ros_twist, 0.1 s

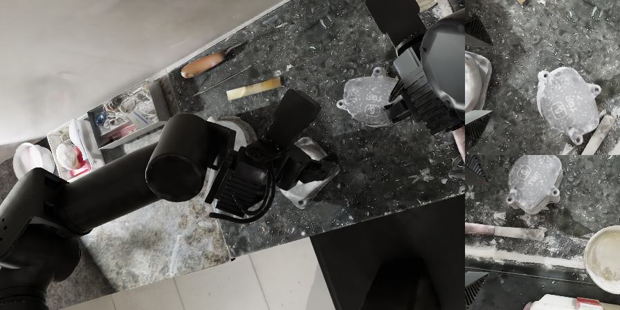R 290 -296 141, 0 0 -100, 14 -99 0, 103. L 288 -71 90, 11 -16 -98, -81 -58 0, 81. Camera 246 -295 851, 9 45 -89, -31 -83 -46

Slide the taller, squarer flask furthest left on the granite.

right_twist: {linear: {x: 0.000, y: 0.000, z: 0.000}, angular: {x: 0.00, y: 0.00, z: 0.00}}
right_gripper: {position: 0.103}
left_twist: {linear: {x: -0.006, y: 0.002, z: -0.018}, angular: {x: 0.00, y: 0.00, z: 0.00}}
left_gripper: {position: 0.070}
